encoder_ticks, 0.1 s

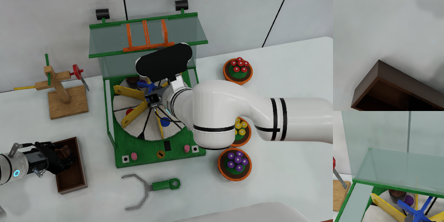R joints 60 108 -141 -81 21 68 73, 460 -18 128, 61 14 -78, 21 -98 0, 0. L joints -20 -81 127 67 -95 -38 -121, 382 235 37, 35 -44 -83, 79 62 0, 42. Camera 103 35 782, 42 -8 -90, -19 -98 0
2731,3275,447,1121,2282,2823,2880,0,1823,1121,3495,2811,962,1613,668,42

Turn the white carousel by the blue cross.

2731,3271,451,1133,2289,2814,2873,0,1823,1121,3495,2811,962,1613,668,41
